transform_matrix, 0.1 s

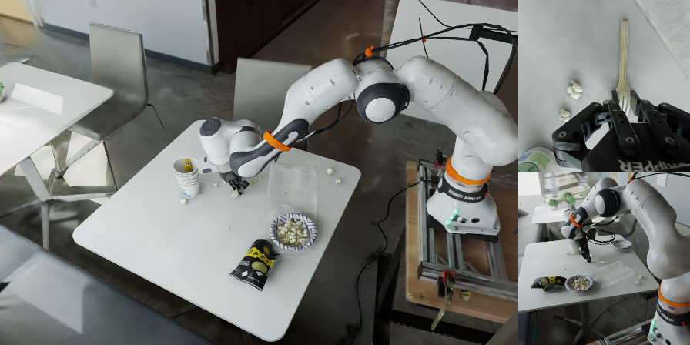R 697 84 20, -12 -29 -95, -92 40 0, 23. Camera 315 995 997, 24 -70 -67, -95 -31 0
matrix: -0.381 -0.917 -0.120 0.697 -0.871 0.400 -0.285 0.084 0.309 -0.004 -0.951 0.020; gripper: 0.023

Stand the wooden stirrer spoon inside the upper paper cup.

matrix: -0.382 -0.916 -0.122 0.694 -0.871 0.401 -0.284 0.083 0.310 -0.002 -0.951 0.019; gripper: 0.000
